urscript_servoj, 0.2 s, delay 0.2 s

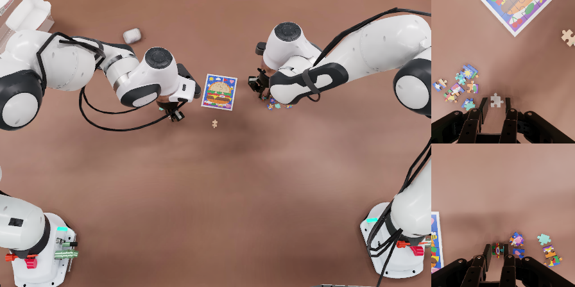R joints 12 30 23 -122 -15 151 55, 454 -172 21, 0 6 -100, -14 -99 -6, 24. L joints -17 30 -27 -126 26 149 -7, 392 145 19, 0 0 -100, -82 -57 0, 27. Camera -187 17 1302, 34 -1 -94, -3 -100 0
servoj([0.2159, 0.5250, 0.3991, -2.1333, -0.2697, 2.6331, 0.9601]) # right
rq_move(185) # right
servoj([-0.2883, 0.5173, -0.4790, -2.1978, 0.4607, 2.6040, -0.1292]) # left
rq_move(175) # left

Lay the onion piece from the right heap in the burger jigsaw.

servoj([0.2183, 0.5167, 0.3997, -2.1408, -0.2648, 2.6330, 0.9615]) # right
rq_move(184) # right
servoj([-0.2779, 0.5001, -0.4925, -2.2006, 0.4463, 2.5895, -0.1187]) # left
rq_move(174) # left
